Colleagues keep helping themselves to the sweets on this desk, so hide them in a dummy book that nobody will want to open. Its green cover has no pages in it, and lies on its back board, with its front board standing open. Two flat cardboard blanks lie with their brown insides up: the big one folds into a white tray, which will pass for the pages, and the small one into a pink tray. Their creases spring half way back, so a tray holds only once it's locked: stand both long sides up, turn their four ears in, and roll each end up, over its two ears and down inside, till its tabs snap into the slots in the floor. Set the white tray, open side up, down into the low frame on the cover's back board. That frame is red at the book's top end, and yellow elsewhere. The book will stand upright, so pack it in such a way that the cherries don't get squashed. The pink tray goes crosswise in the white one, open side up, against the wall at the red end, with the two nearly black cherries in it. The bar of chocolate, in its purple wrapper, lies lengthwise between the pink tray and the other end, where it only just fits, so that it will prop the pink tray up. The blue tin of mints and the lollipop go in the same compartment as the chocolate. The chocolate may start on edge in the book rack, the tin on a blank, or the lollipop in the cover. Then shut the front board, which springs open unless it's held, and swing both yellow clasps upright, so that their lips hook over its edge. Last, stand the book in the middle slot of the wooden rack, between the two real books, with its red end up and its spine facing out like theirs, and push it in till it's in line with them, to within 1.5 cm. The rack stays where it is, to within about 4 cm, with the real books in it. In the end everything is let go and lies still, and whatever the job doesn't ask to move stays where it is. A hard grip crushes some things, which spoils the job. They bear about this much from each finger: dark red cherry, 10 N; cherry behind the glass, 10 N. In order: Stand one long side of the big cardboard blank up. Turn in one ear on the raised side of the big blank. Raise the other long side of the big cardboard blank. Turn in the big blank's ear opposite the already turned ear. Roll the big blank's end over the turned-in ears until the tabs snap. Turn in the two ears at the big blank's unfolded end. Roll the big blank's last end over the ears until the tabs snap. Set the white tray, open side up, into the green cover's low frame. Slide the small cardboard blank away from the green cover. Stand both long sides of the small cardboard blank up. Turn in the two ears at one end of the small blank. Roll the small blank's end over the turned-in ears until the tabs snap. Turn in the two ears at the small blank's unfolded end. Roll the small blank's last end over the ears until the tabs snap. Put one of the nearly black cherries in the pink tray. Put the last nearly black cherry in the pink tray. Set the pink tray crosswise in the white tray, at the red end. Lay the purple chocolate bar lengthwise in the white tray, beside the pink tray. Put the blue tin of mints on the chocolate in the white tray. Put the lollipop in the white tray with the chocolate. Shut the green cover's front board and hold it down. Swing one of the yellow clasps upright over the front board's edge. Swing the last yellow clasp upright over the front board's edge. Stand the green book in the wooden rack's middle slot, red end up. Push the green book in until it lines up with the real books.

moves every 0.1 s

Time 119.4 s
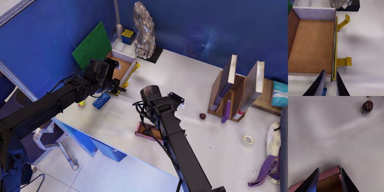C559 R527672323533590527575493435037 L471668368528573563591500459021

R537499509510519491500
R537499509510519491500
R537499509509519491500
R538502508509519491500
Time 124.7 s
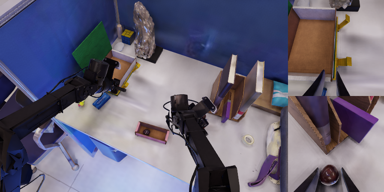C559 R567685336570562536546500411037 L471668368528573563591500459021

R501500500500500499495
R501501499500500499495
R501501499500500500495
R501499500500500500495
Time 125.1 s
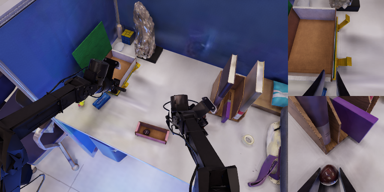C559 R567685335570562536546500411030 L471668368528573563591500459021

R500499500500500500495
R500499500500500500495
R500499500500500500495
hold
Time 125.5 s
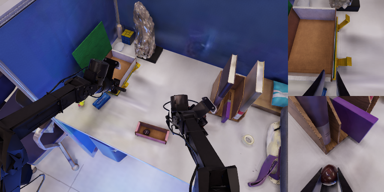C559 R567685335570562536546500411024 L471668368528573563591500459021

hold
hold
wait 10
R496490497
R491479494
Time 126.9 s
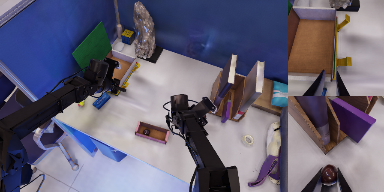C559 R567683335570562535546499411023 L471668368528573563591500459021

R479474488497496503500
R470476483494492505500
R464486479491488508500
R462494478489486510500
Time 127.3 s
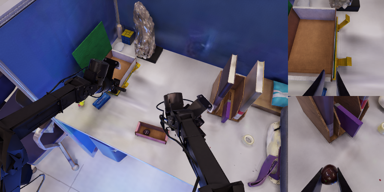C559 R556674329563568538554497416023 L471668368528573563591500459021

R460497478487484511500
R460496478487484511500
R460496477487484511500
R460497476487484511500
